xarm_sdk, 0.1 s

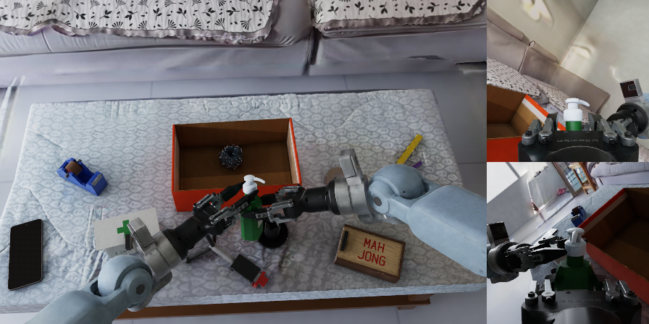R 516 -36 129, 11 90 -41, 77 -34 -54, 54. L 540 -32 170, 59 -80 5, -71 -50 50, 45. Camera 116 -3 967, 52 -2 -85, -5 -100 0
right.set_servo_cartesian([515.9, -36.1, 129.3, -127.4, -47.0, 22.4])
right.set_gripper_position(442)
left.set_servo_cartesian([540.2, -32.4, 170.1, 84.6, -60.0, 41.1])
left.set_gripper_position(372)

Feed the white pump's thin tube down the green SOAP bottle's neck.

right.set_servo_cartesian([515.9, -36.2, 129.2, -127.4, -47.0, 22.4])
right.set_gripper_position(109)
left.set_servo_cartesian([539.9, -31.5, 170.2, 84.2, -59.7, 41.6])
left.set_gripper_position(374)
